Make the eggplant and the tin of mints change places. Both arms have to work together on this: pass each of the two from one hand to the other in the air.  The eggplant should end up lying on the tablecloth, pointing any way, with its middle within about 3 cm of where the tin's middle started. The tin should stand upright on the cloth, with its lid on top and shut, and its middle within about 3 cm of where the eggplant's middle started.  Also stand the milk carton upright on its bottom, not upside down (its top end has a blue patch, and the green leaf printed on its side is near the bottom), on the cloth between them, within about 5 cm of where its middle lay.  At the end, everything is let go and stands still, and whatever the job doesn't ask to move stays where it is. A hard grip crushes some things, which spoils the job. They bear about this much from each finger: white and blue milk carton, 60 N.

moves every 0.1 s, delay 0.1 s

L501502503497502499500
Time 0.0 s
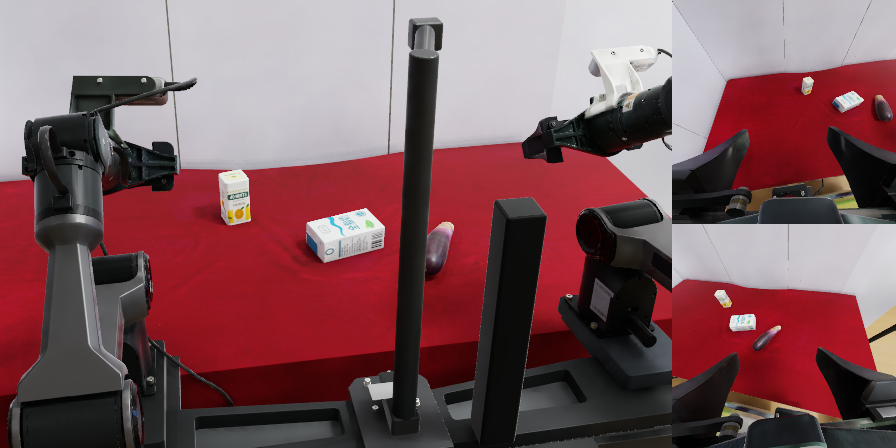C530 R573616501460556573589506544100 L436614473492554584600503508100

L502504505493503499500
L505509513487505497500
L508513519483507496500
L512515526485507493500
L516515533489507490500
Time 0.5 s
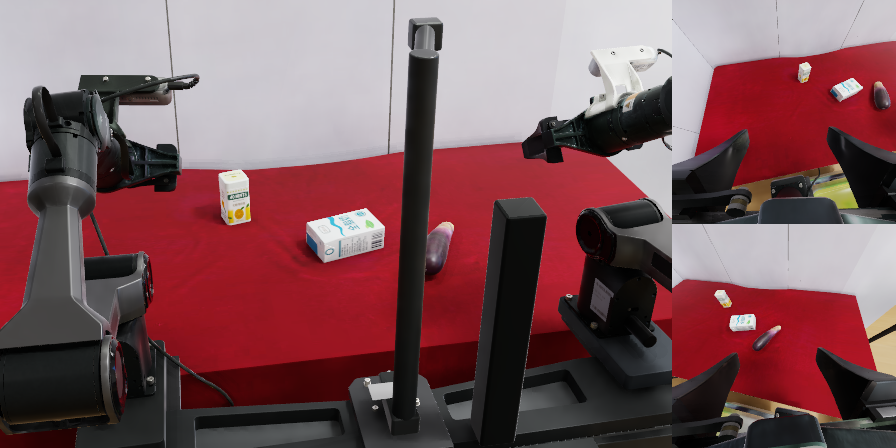C530 R573616501460556573589506544100 L437618476498567574600500502100

L517514534492505490500
L517517535494503488500
L518519536496501487500
L519519538498500486500
L512512527499499490500
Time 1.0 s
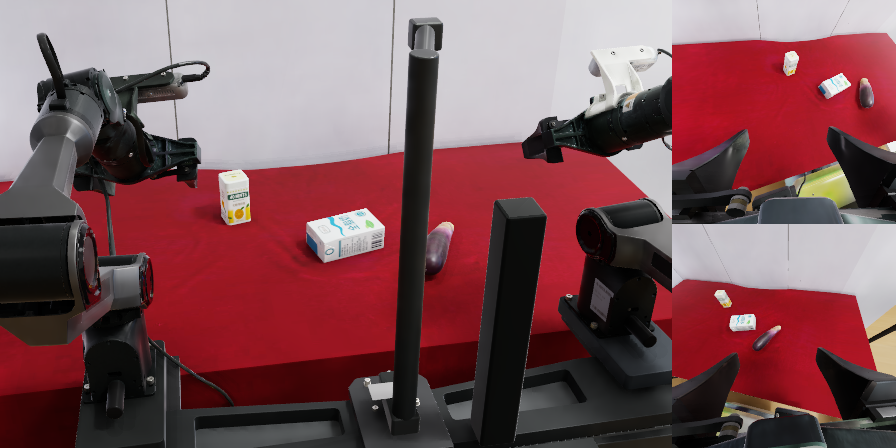C530 R573616501460556573589506544100 L444626489513575565599486497100

L513512527500498491500
L515514530500498491500
L517519536500497489500
L512512527501497491500
L512512527502496493500
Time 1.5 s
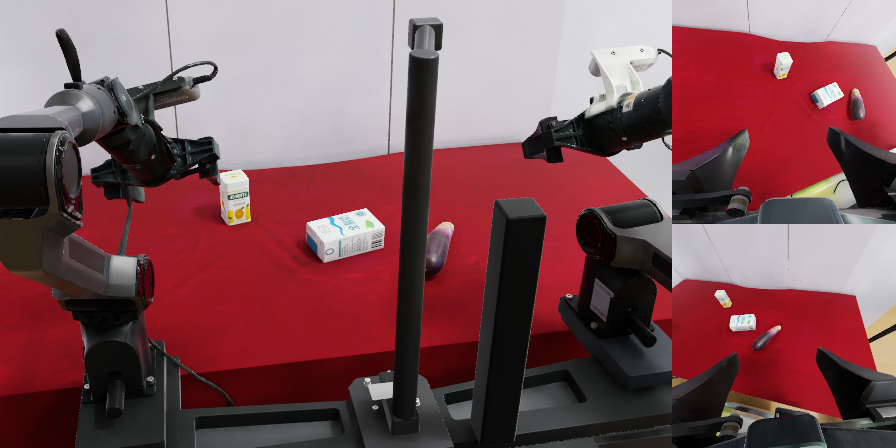C530 R573616501460556573589506544100 L449633501521574564596473499100

L514515530502495494500
L516519536501494494500
L510513526501494495500
L510512527502494497500
L512515530503493499500
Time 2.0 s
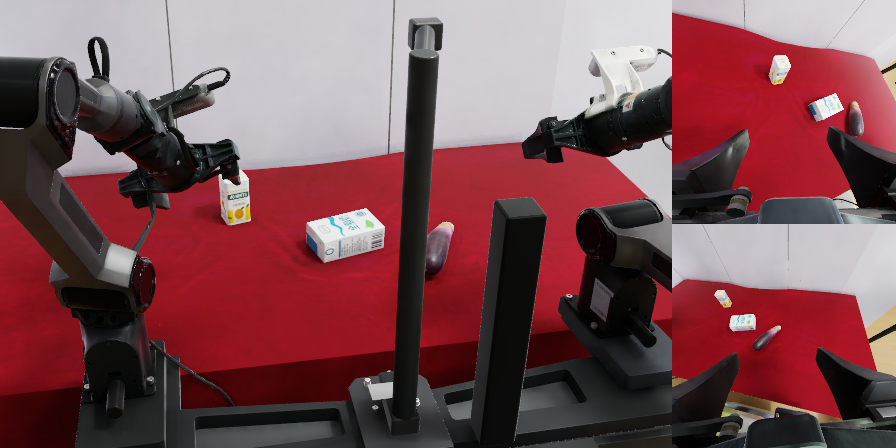C530 R573616501460556573589506544100 L455640512523572566594466504100

L514518536504492501500
L514519540506489503500
L513516542508488506500
L511514540508489509500
L509515539508488511500
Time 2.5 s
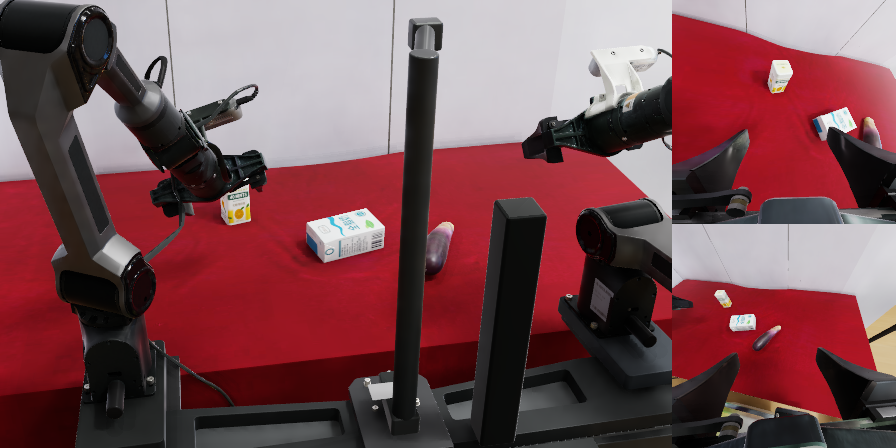C530 R573616501460556573589506544100 L460649525513570570595470513100

L510517539509487513500
L506512529508490511500
L504512528508489512500
L504513527509489512500
L504510522507491510500
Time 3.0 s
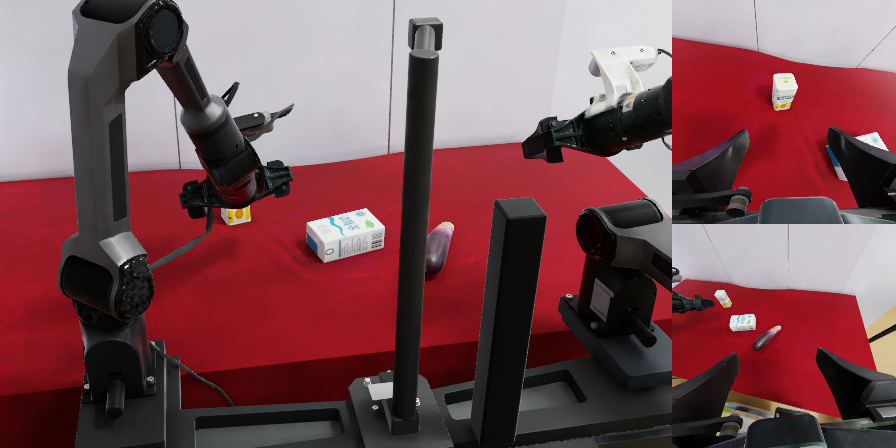C530 R573616501460556573589506544100 L464657538491563577596485524100

L501510519507491509500
L500509517506491508500
L500510516506492508500
L500508514505493507500
L500505510504495505500
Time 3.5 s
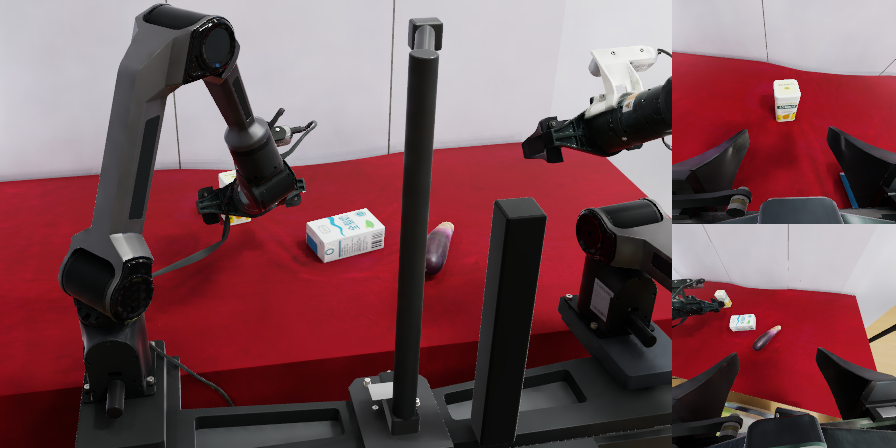C530 R573616501460556573589506544100 L464662545474555579594495534100

L500503508503496504500
L500504507502497503500
L500504508502497502500
L500505508502497502500
L499505508502497502500
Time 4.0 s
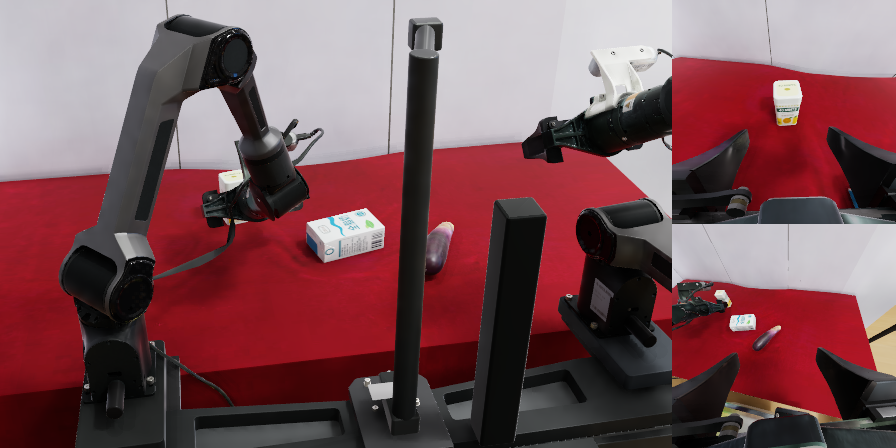C530 R573616501460556573589506544100 L464665548469552579593498538100

L499504506502497502500
L499502504501498501500
L499500503
L499499502
L499499502
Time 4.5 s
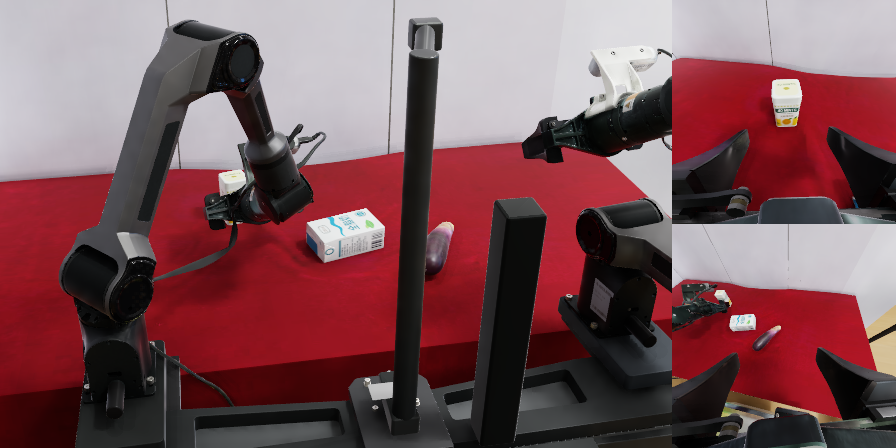C530 R573616501460556573589506544100 L464666549467551579592499539100

L499499502
L499499502
hold
hold
hold
hold
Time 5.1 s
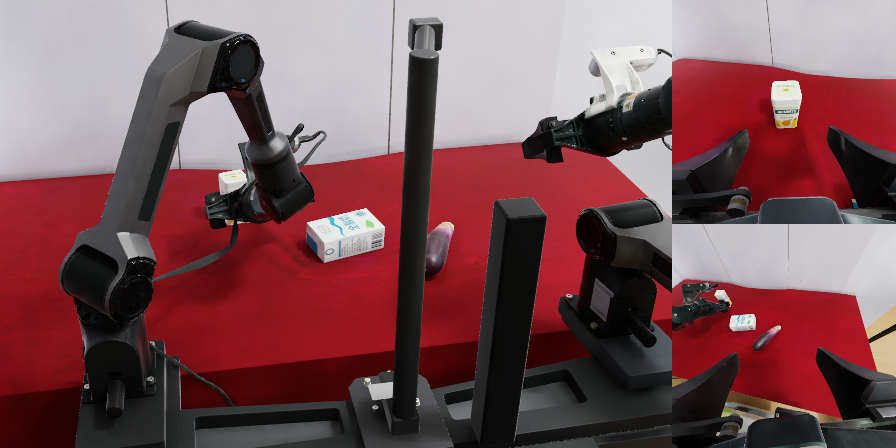C530 R573616501460556573589506544100 L464666550466550579592499540100

L497504506500500501490
L495508513500500501490
L491514523500502501485
L489517531499504501489
L494514524499504500495
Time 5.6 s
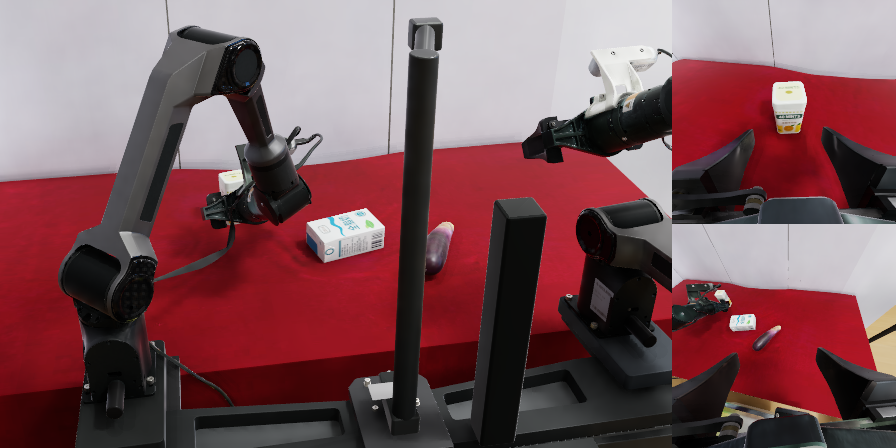C530 R573616501460556573589506544100 L461669554464550579591501541084

L496514522500502499500
L497514522500500498500
L498512519
L500509513500500498500
L501505506500501499490
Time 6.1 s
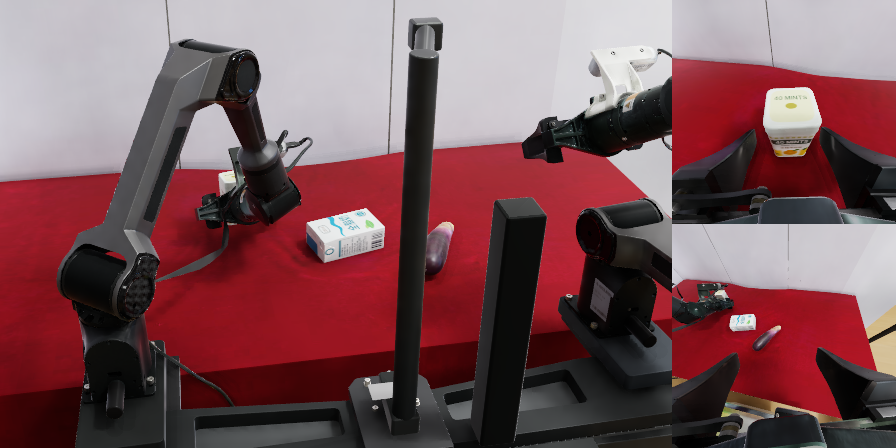C530 R573616501460556573589506544100 L457674563464550579591501542081

L503503503500501499490
L504501502500502499481
L504500502500502499481
L504500501500502499481
L504500501500502499481
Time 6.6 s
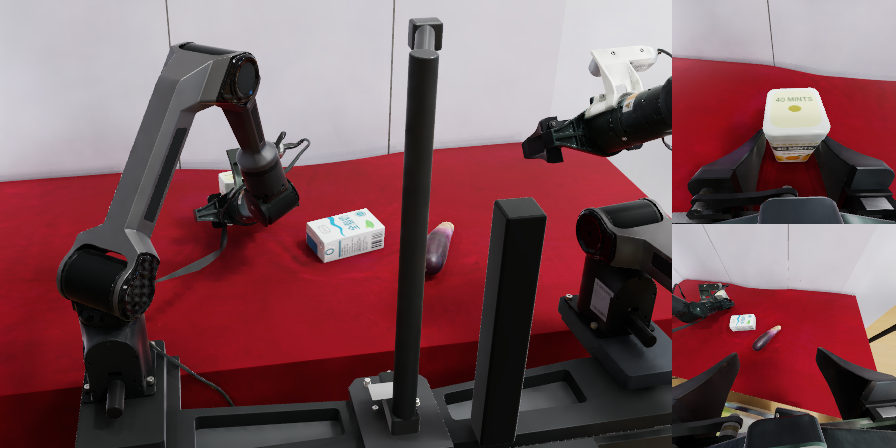C530 R573616501460556573589506544100 L456675564463550579591501542054

L503500500500501499481
L502500500500500499481
L502500500500500499481
L502500500500500499490
L501500500500500499490
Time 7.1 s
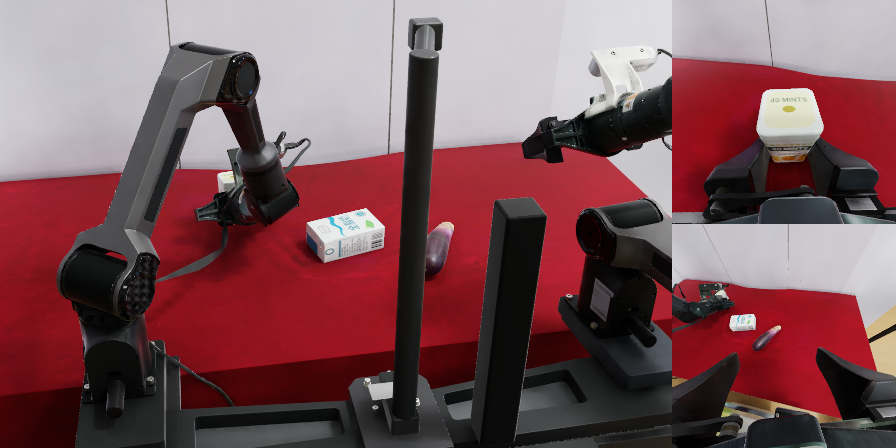C530 R573616501460556573589506544100 L456675564464549579591500541040

R497500501497497499500 L502494499500500499490
R494501501495495498500 L502487498
R489501502491492496500 L504474493500503500490
R486499503490490495500 L505462488500505501490
R487498503491490496500 L504463487501506502490
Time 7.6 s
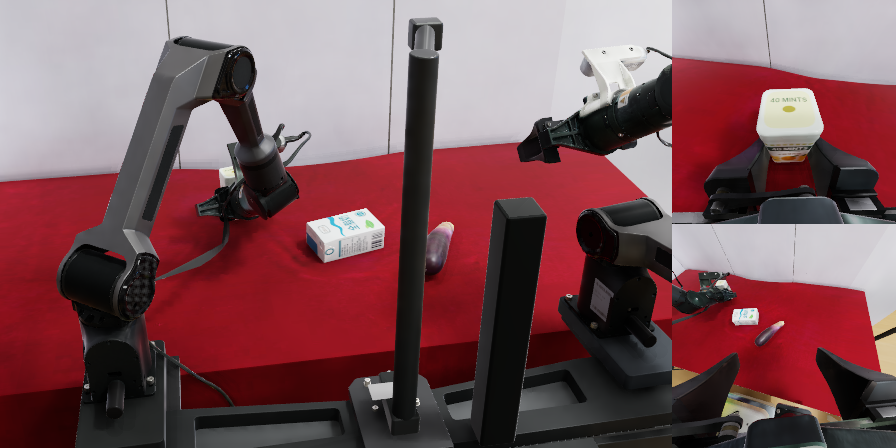C530 R571618502458562566587507549100 L458671564467551580592498539040

R483499502490488495500 L507465482501511501490
R480500504488487494500 L509467477501517501490
R485499504491491495500 L509476482501514502490
R483499504492490494500 L512478482502516501490
R480499506491488492500 L513478479503519501490
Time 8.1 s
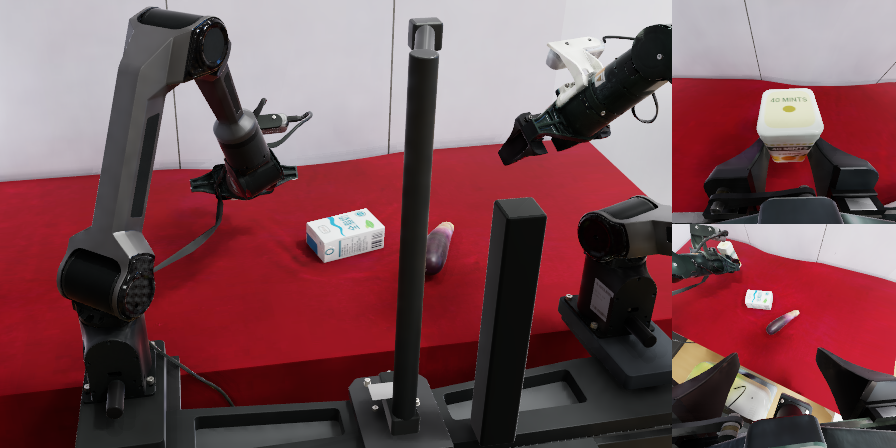C530 R564619502453575547578510562100 L461659557481550584597498523040

R475501508490485490500 L516478473503523500490
R471502508491482490500 L517479472503524500490
R468503507492480491500 L517481473503524500490
R466503507493479492500 L517482473503523500490
R464502509495478493500 L518484472503524500490
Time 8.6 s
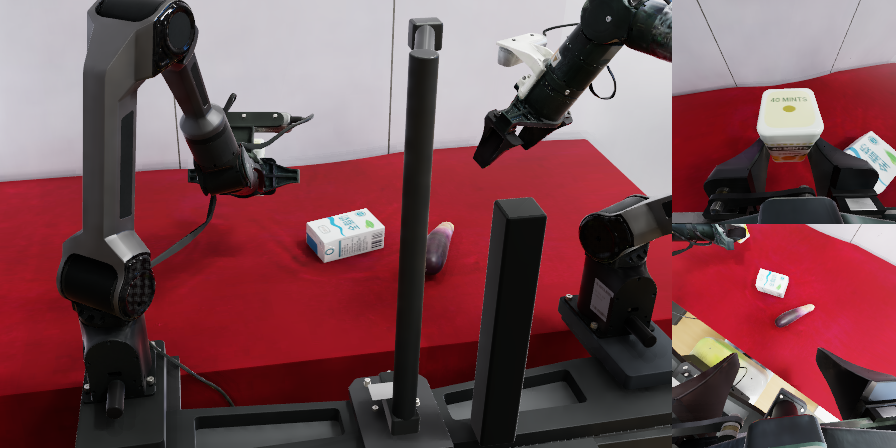C530 R555621505458587526565509576100 L469652546509549587600497492040

R463502510496477495500 L519486472504524500490
R461502510498477497500 L520488472504524500490
R460502510499476498500 L521488472504524499490
R459501510500476500500 L521487473504524499490
R459501510501476502500 L522487473504525498490
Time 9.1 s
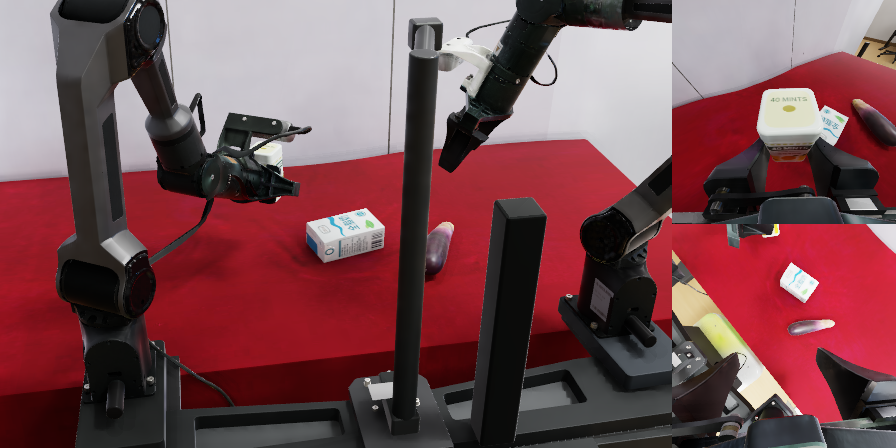C530 R540624508461592506539511591100 L476648534537548579591498459040

R459500510502476504500 L523488473504525498490
R460498510503475505500 L524488473504525498490
R461496509505476507500 L525489473504525498490
R462494507506476508500 L526490473504525497490
R464490505507478510500 L526490474504525497490
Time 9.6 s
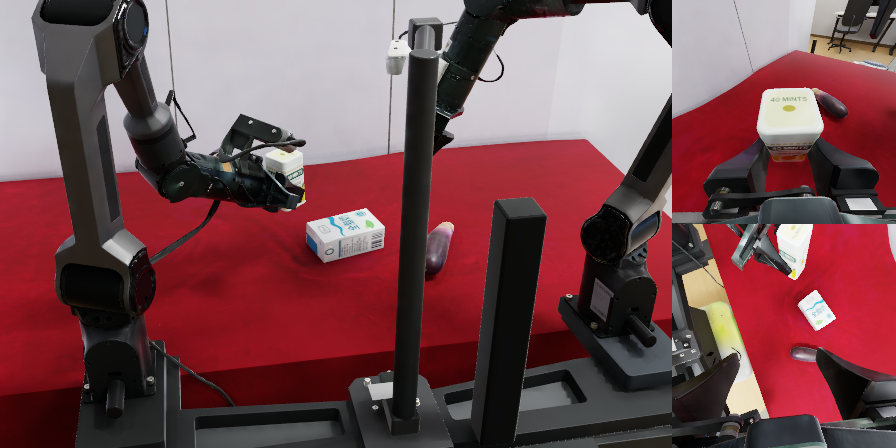C530 R525625511458590493507510599100 L485646524562547563572498430040

R465487504508478511500 L527490475504525497490
R472486503508483510500 L529491478503525497490
R479486502507487508500 L529493481503524497490
R486489501505492506500 L521494487502516497490
R491493501503496504500 L519494490501514497490
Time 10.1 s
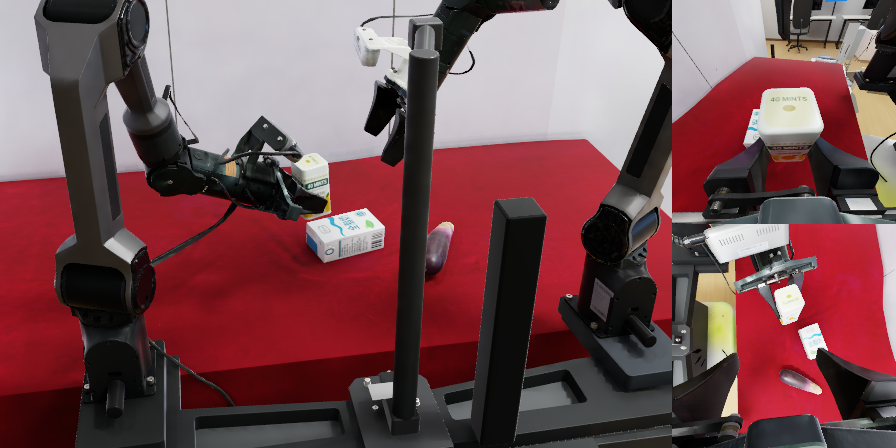C530 R515622512450586489482502598100 L495644515580544541545500411041

R494496501502498502500 L519495493501512497490
R495496501 L520495493501513497490
R496497501 L518495493501512497490
R497497502 L514495494501509496490
R498498502 L513495495501507496490
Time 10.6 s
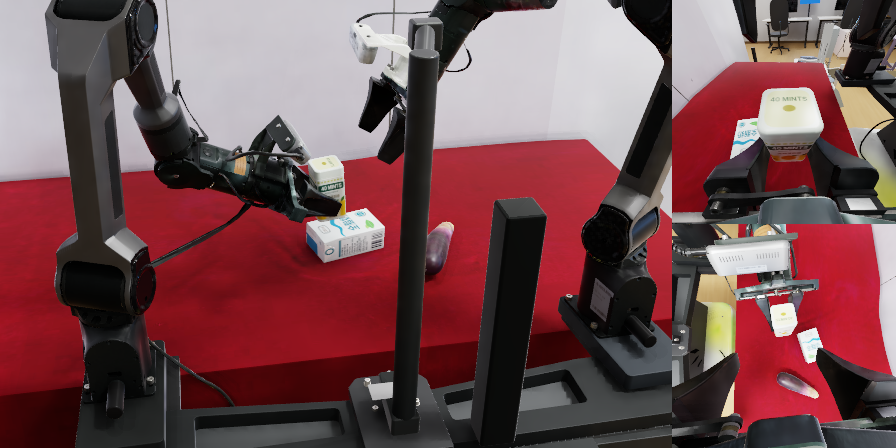C530 R514621512449585490480500598100 L501644513585544528531501405041

R498498501 L513495497501506497490
L514494498501507497490
L513495498501507497490
L511495497500506497490
L508495497500504497490
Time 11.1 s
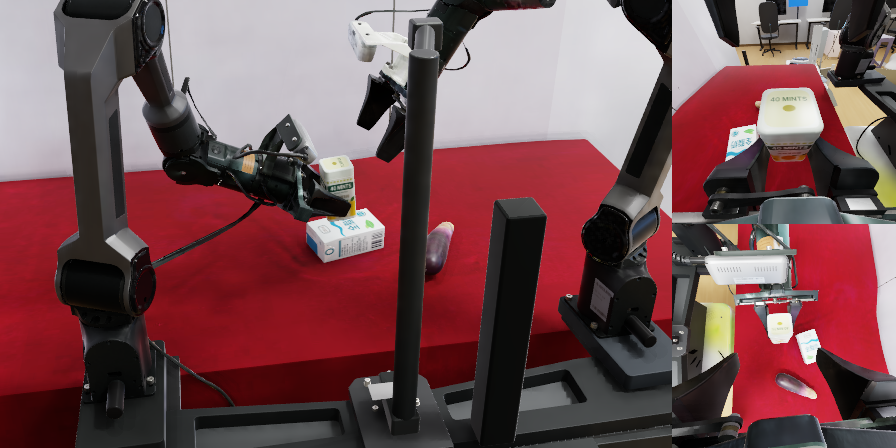C530 R513621513448585490479499598100 L505644512588543522524501403041

L506495497500503497490
L505495498500502497490
L505496498500501497490
L504496498500501497490
L504496498500501497490
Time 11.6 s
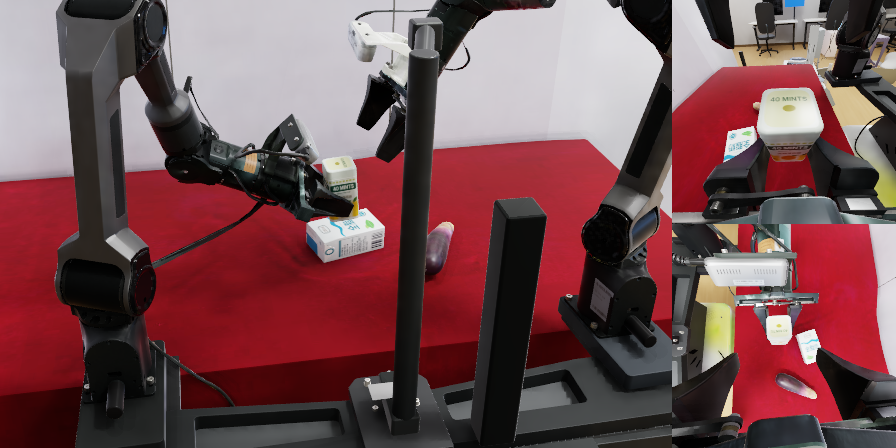C530 R513621512448585490479499598100 L505644512588543520522501402041

L503496499
L502497500
L501498501
hold
hold
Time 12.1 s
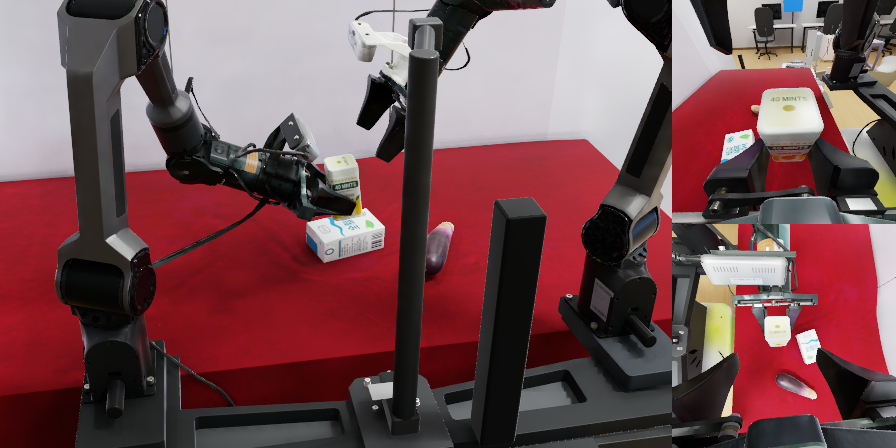C530 R513621512448585490479499598100 L506643511589541520521500402041

hold
hold
R495506500500500501490
R491512499500501502490
R483523498501501503485
R479533496502502503489
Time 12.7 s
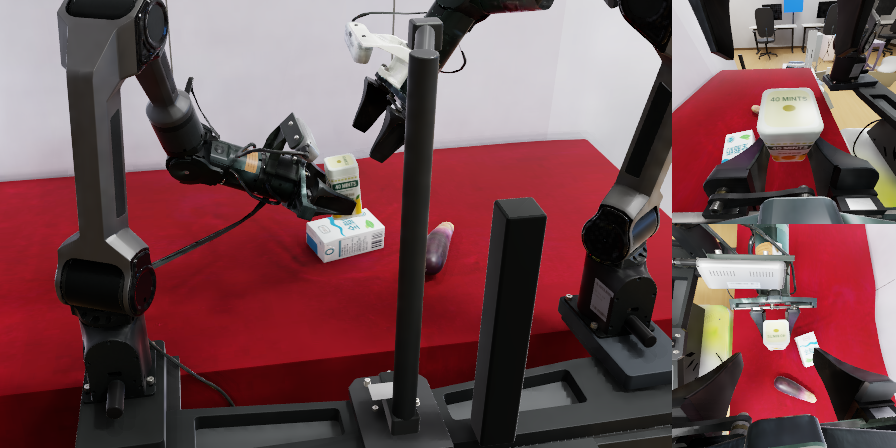C530 R511622513446584491480498598088 L506643511589541520522500402041

R485526497501502502494
R488523497499501499500
R488523497498499497500
R491521496498498496500
R493514497498499497500
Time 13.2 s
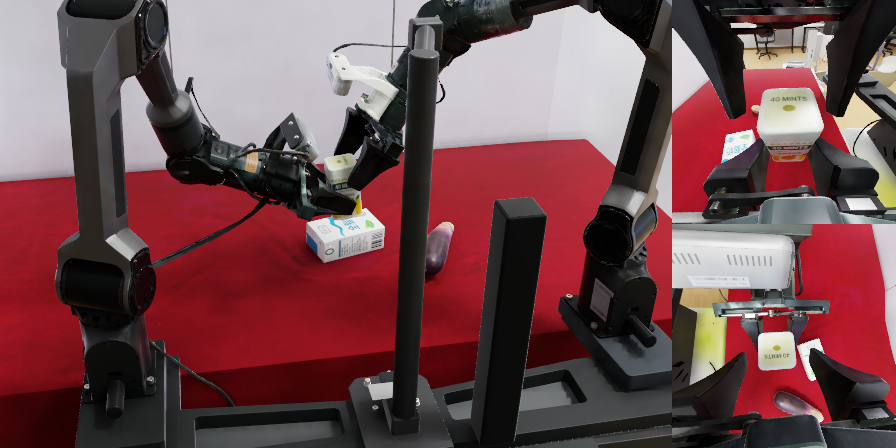C530 R504633511446584491480498598080 L506643511589541520522500402041

R497505499499499499490
R499501500500500500490
R500500501500500500481
R500500501500500500481
R500500500500500500481
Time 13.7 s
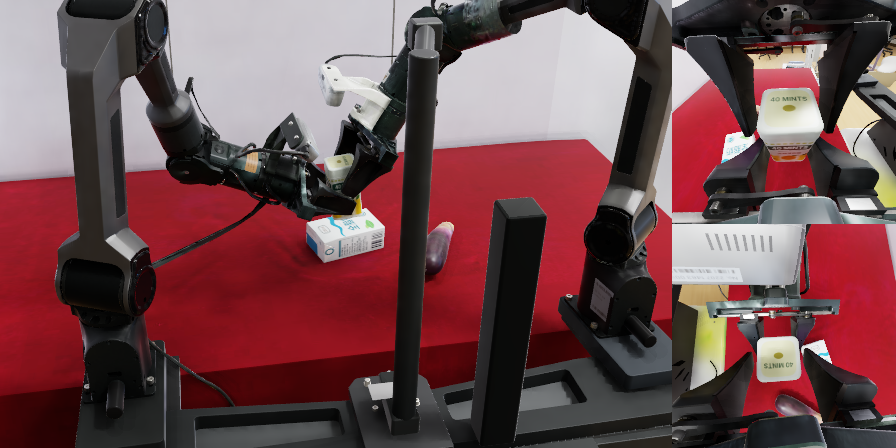C530 R503635511448585489479499598060 L506643511589541520522500402041

R501500500500500500481
R501500500500500500481
R501500500500500500481
R501500501500500500481
R500500500500500500490
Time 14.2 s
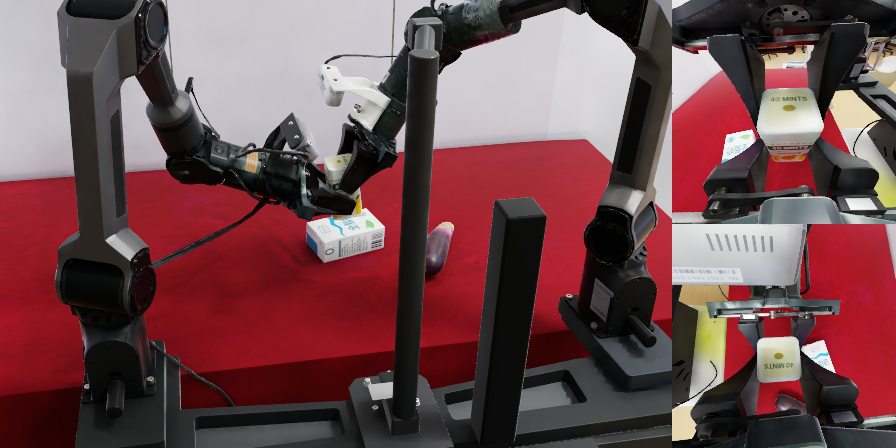C530 R503635511448585489479499598040 L506643511589541520522500402041

R500500500500500500490
R500500500500500500490 L500500500500500500536
L500500499500500500536
L500501499500500500524
L500501500500500501506
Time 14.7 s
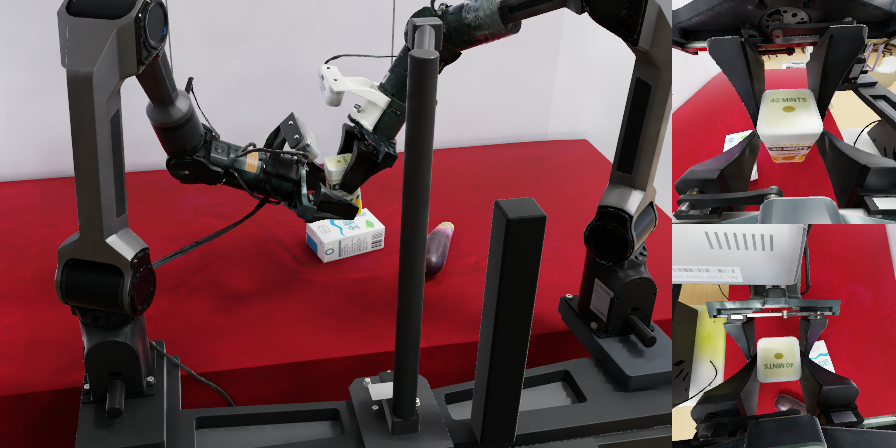C530 R503635511448585489478499598040 L506643511589540520521500402072

hold
hold
hold
L493498499500500501525
L486495498500500501525
R503500501 L473492497500497501513
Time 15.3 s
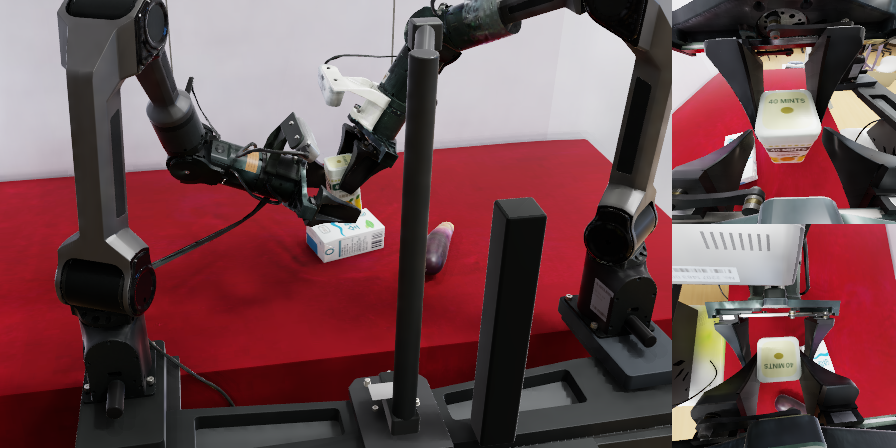C530 R503635511448585489478499598040 L506642511589540520521501402093

R506500501500502500490 L463490495500494501500
R506500501 L467491493499494501500
R520499505500506500490 L471501502498491504500
R532498510501511500490 L473511513496488507500
R533498510501512500490 L477514515496488507500
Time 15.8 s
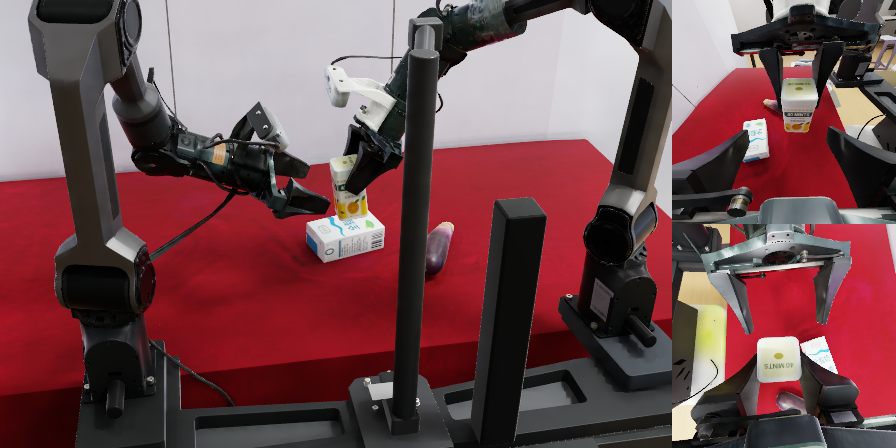C530 R506635511448585491481499598040 L494639513586542528530503405099

R530498511502513501490 L482522521495489508500
R529499512503514501490 L488526526495491509500
R530500513503516501490 L491531533494490509500
R522500510503512500490 L494523525495493507500
R521501510503512501490 L500524523496495506500
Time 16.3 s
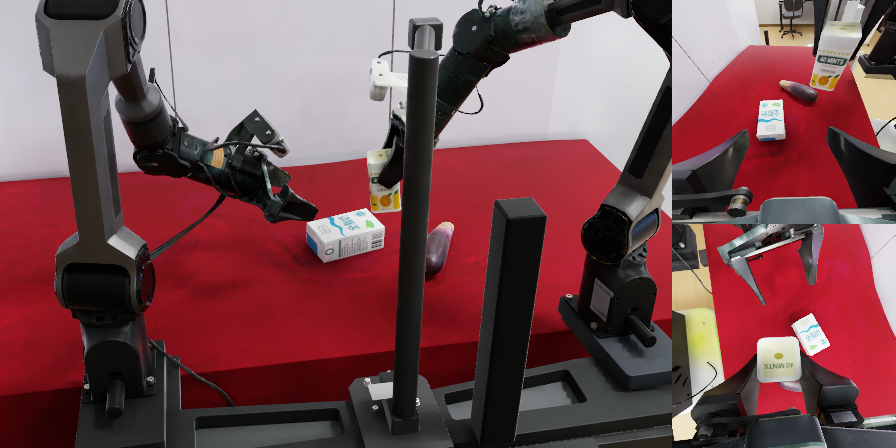C530 R518635515446584502500497600040 L488648522576554536541502409099

R522501511504513501490 L505527525496496506500
R526502513504515502490 L508532529495496507500
R519501511503511501490 L505525522496497506500
R523501514504514502490 L507522518497498505500
R529502517505518503490 L511523517497500504500
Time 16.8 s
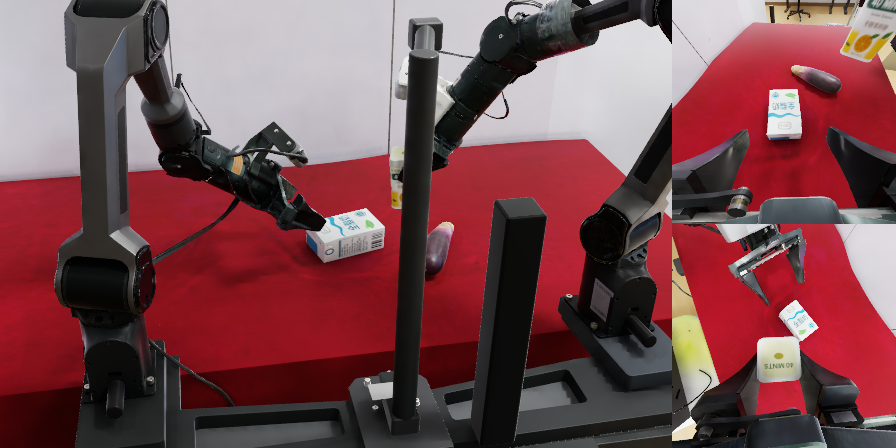C530 R526635519446583514517494598040 L491658532570561536544502410099

R535503520506523503490 L509517512498500503500
R535504521506524504490 L504510507
R535505522506525504490 L500504502
R534505523506525504490 L499503502
R534505523505525505490 L498502501
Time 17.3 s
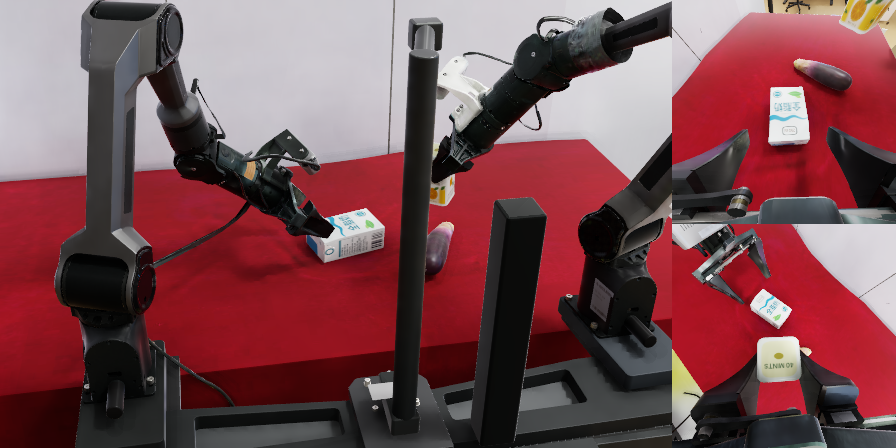C530 R539638526450579535546490588040 L493663535569564534543502410099

R534506523505524505490 L498502501
R534507524505524505490 L499502501
R533508524505524505490
R533510524504525506490
R533512524503525505490
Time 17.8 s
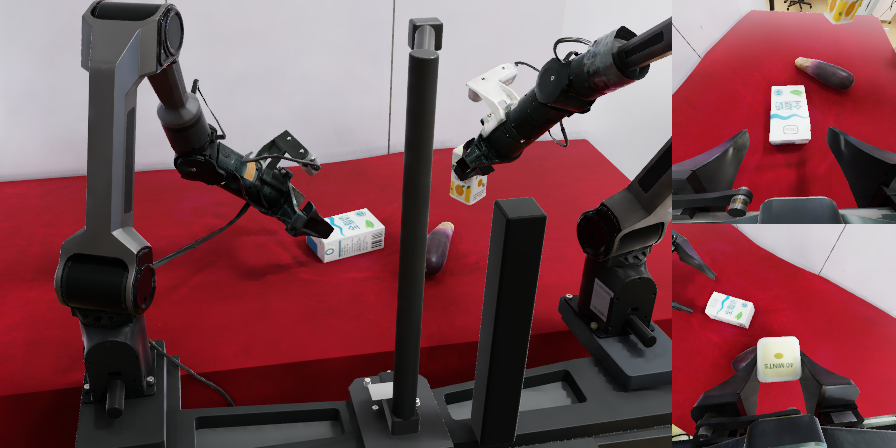C530 R552641535461574555574490566040 L493664535568564535544501410099

R533518524501524505490
R533522524500524505490
R522516516500516504490
R518517513499513503490
R514519511497510502490
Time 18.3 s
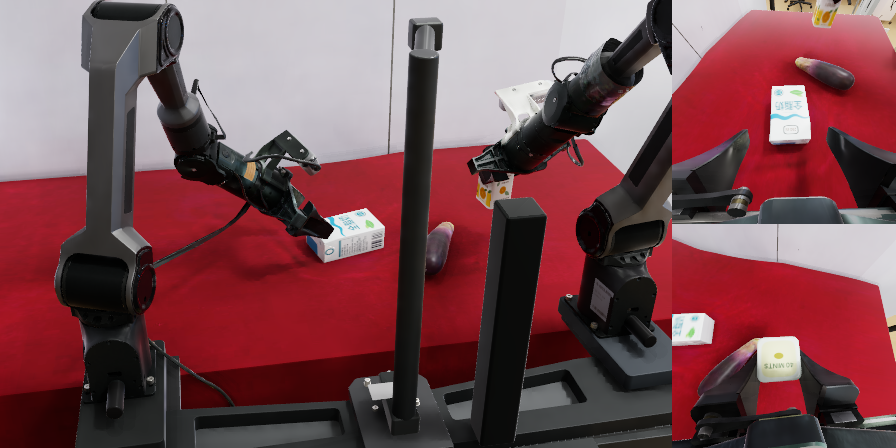C530 R563648544475572565592495540040 L493664535568564535544501410099

R514521510496509501490
R512519508497508501490
R508513506498506501490
R506511505499503500490
R504510504498502500490
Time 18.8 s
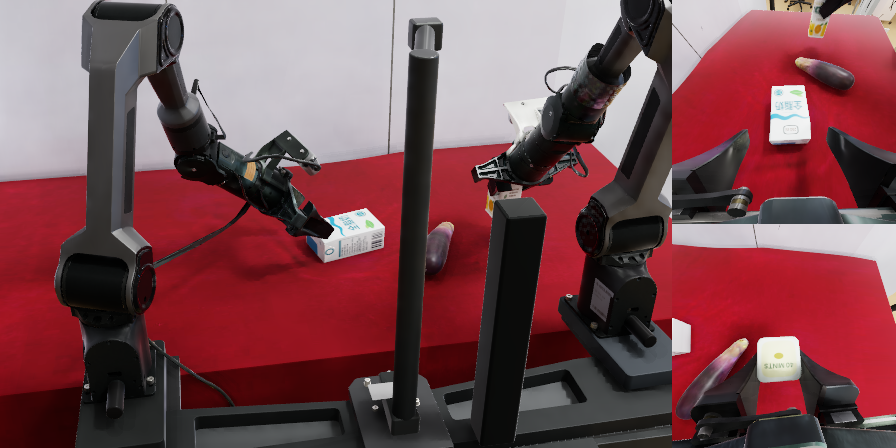C530 R568656547482576563596499529040 L493664535568564535544501410099

R503509503498502499490
R502508503
R502506505499501499490
R501506505
R501505505499500499490
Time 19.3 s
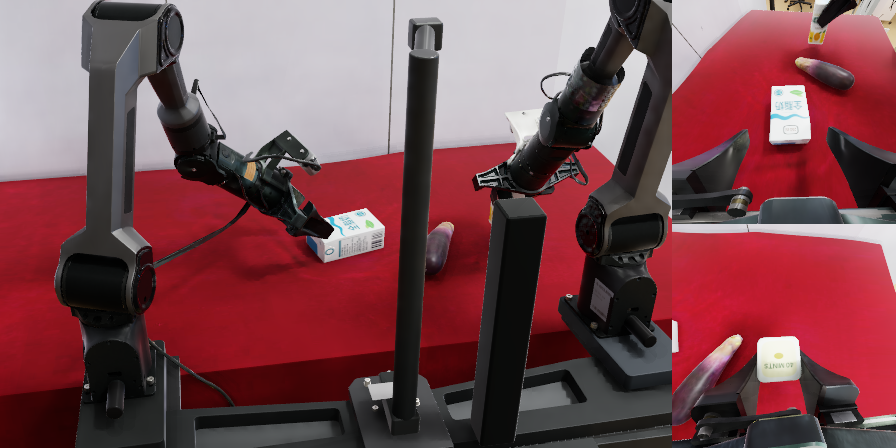C530 R569660546484579560597499526040 L493664535568564535544501410099

R501502505
R500499505
R500499503
R500499502
R500499502
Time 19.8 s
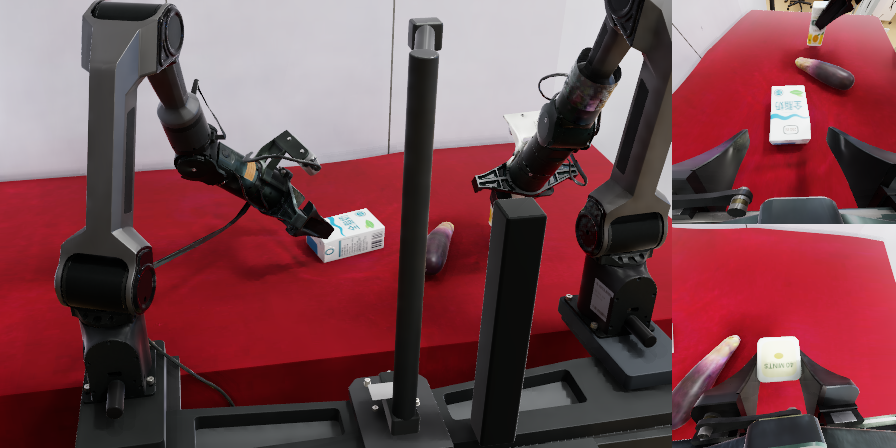C530 R569661547485579559597499526040 L493664535568564535544501410099

R500499502
R500499502
hold
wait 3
R500504500 L506505502
R500508500501500500490 L512510505499499499500
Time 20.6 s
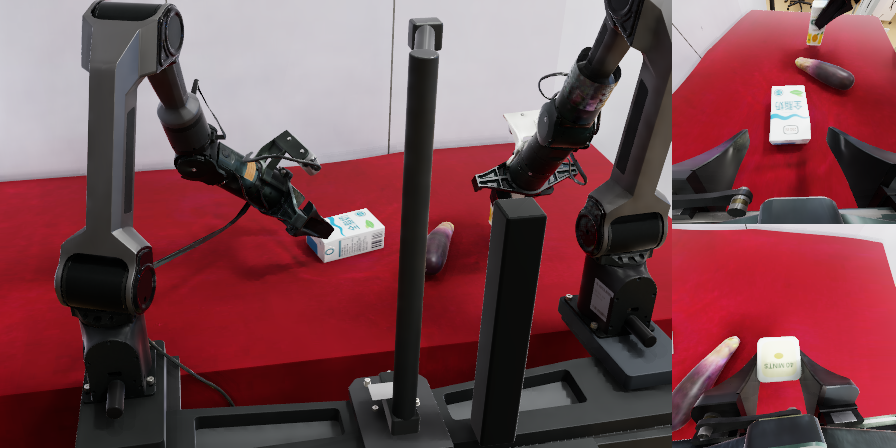C530 R569661548485579559597499526040 L493664535568564535545501410099

R500513501 L521517508
R500516499 L527522511501499500500
R500513497 L521517509
R500510497 L519516509
R500508497 L519516510501502501500
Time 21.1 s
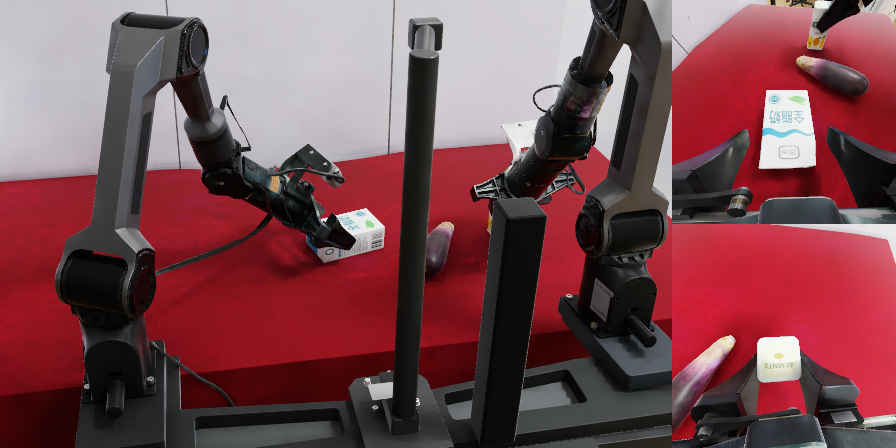C530 R569666549485579560596498526040 L502671538568564535546499411099

R500506496 L516513508
R500503496 L511509505
R500502496499500501535 L505504502501501500490
R500502495499500501535 L502501501501501500490
R501502495499500501524 L500500501501501500481
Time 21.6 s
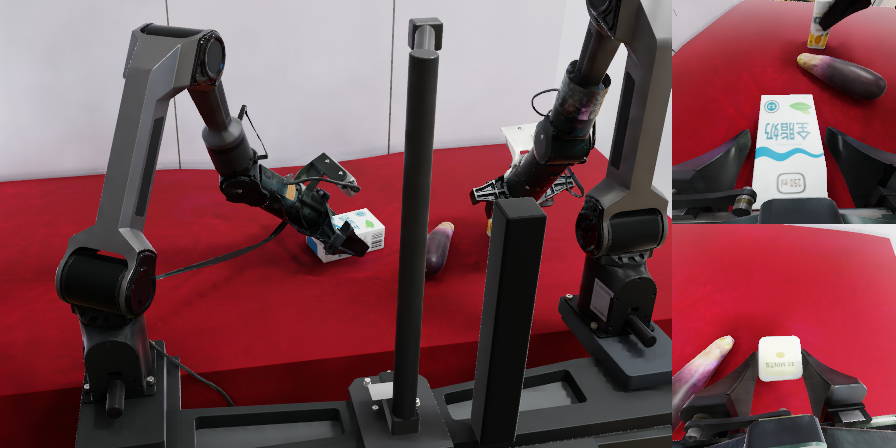C530 R569667549485578560596498526060 L507675541568564534545500411093

R501502496499500500506 L500499500501501500481
R501501497 L500499500501501500481
L500500500501501500481
L500500500501501500481
L500499500501501500481
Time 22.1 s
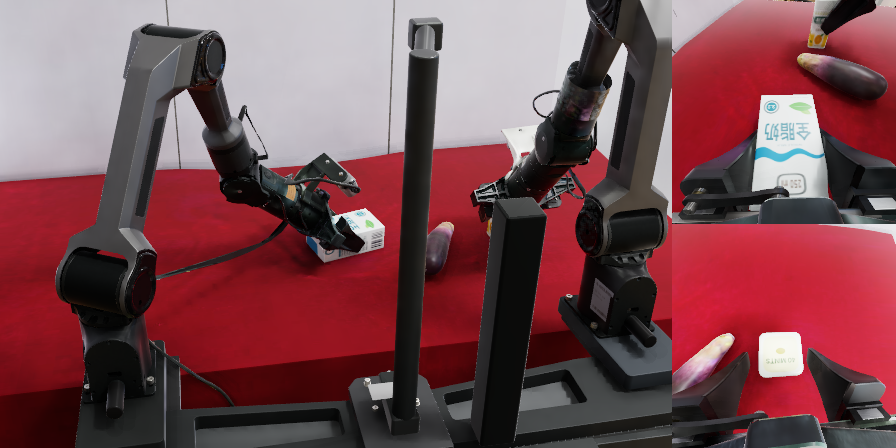C530 R569668548485579560596499526074 L507675541569564534545500410064

L500500500500500500481
L500500500500500500490
L500500500500500500490
R501495496500500500525 L500493500501500499490
R502490492499500500525 L500486500502499499490
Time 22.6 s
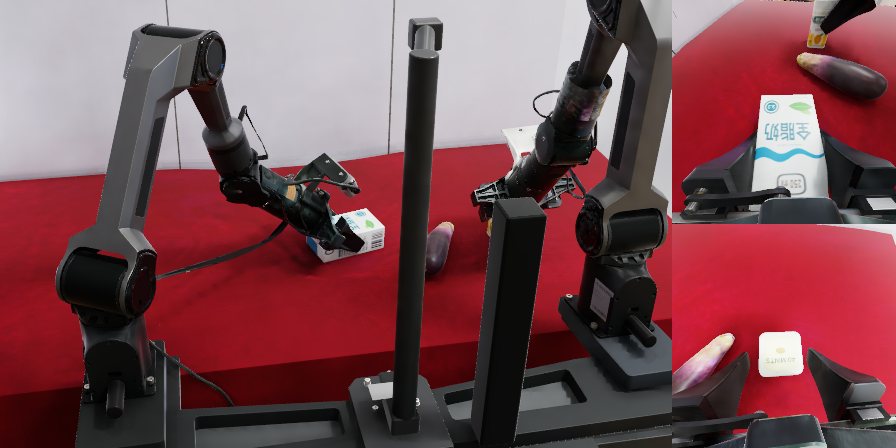C530 R569667548485578560596499526080 L507675541569564534544500410063

R503481484500500500513 L499476500500493498490
R505475478501500500500 L499466500499487498490
R502477479501500502500 L502463502497481496490
R498481481502501505500 L504465503495477495490
R493485484500501507500 L503472503492476494490
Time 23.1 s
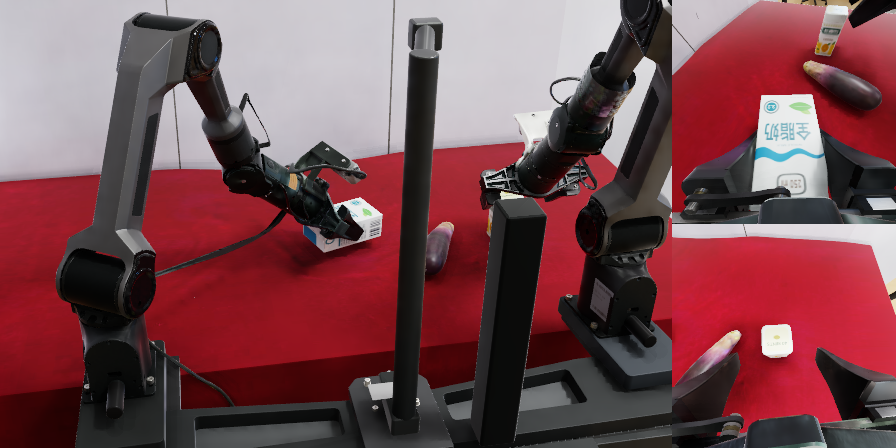C530 R571658542484576563597500524099 L506669541563566541556499417063

R490486485499503510500 L501476502491476494490
R486488485497503511500 L501478502490476494490
R485489484496503511500 L501479502490476493490
R483491484493502510500 L502480502490477492490
R482493485492503510500 L503480503490477491490
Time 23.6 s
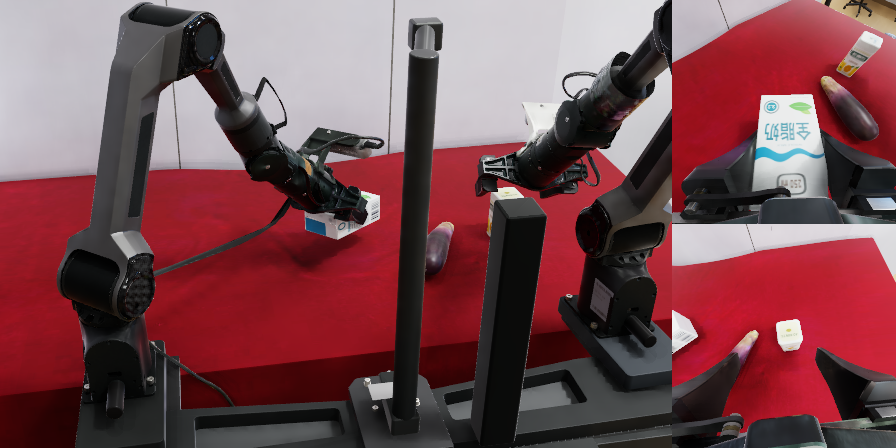C530 R567652536477574563597514519099 L505665540550571550579487441063

R480494486490503510500 L504479504490477490490
R478492489491504510500 L504478505490478490490
R477492490490503508500 L505478505490478489490
R478493490489503506500 L505479505490479489490
R479494490488503503500 L505480505490479488490
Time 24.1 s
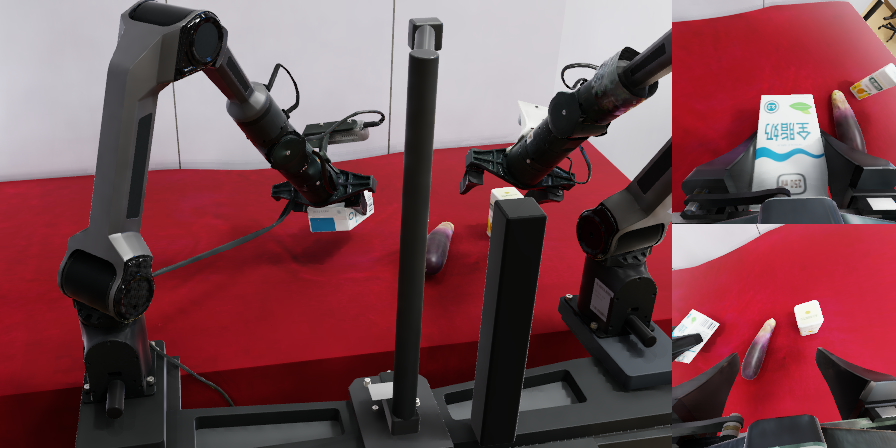C530 R559650530470579553595529511099 L504663540539576552592473471063

R479496491488503502500 L505480504490479488490
R479498491488504500500 L505480504489480488490
R479500491487504499500 L506481504489480488490
R479502491487505497500 L506481504489481488490
R479503491487505495500 L506482503489482487490
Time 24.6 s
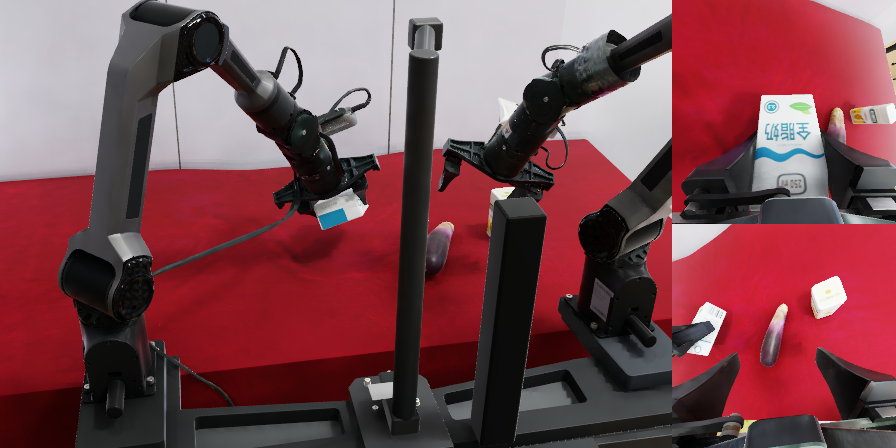C530 R551649526470586541594533499099 L504662540533582548591460506063

R480504491488506493500 L506483503488482487490
R480504492489507492500 L504485503488481487490
R481506492491507490500 L504485504488482488490
R481507493492508489500 L502487505487481488490
R482509494494509488500 L502489505486481488490
